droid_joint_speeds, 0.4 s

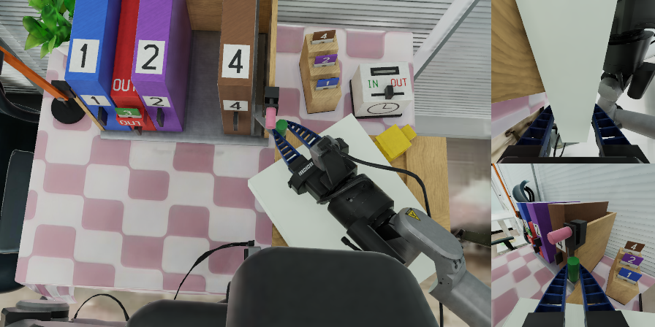R joints -9 -45 42 -117 18 11 -41, 398 -19 178, 72 67 -21, 68 -73 0, 20. L joints -10 34 -86 -96 -129 36 -137, 144 -117 108, 46 -89 0, 0 0 100, 56. Camera 96 33 1106, 25 1 -97, 5 -100 0

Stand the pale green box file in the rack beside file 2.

[0.00, 0.00, 0.00, 0.00, 0.00, 0.00, 0.00, 0.92, 0.16, 0.15, -0.05, -0.05, -0.08, 0.24, 0.07, 0.61]
